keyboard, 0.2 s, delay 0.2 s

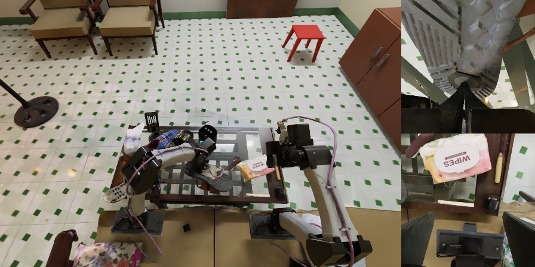R 310 720 335, -3 87 49, 100 0 5, 87. L -59 915 397, 4 100 5, -45 6 -89, 0. Camera 1047, -2 83 56, 100 2 0

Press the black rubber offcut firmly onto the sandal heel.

L> d7 r26 w5 j1
